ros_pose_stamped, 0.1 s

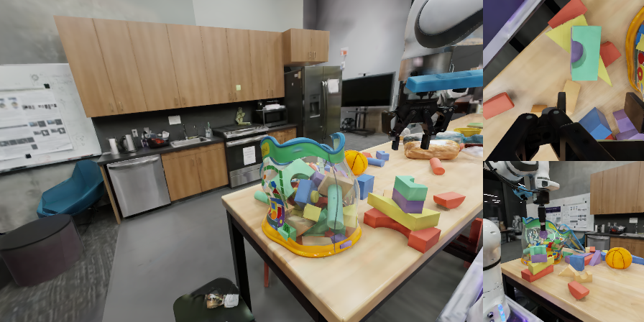R 238 -78 239, 0 0 -100, 73 68 0, 61. Camera 55 550 400, 82 -49 -30, -54 -83 -10
pose: {position: {x: 0.2382, y: -0.0782, z: 0.2392}, orientation: {x: 0.397, y: 0.918, z: 0.000, w: 0.001}}
gripper: {position: 0.0613}

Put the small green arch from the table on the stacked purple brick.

pose: {position: {x: 0.2380, y: -0.0781, z: 0.2395}, orientation: {x: 0.397, y: 0.918, z: 0.001, w: 0.002}}
gripper: {position: 0.0615}
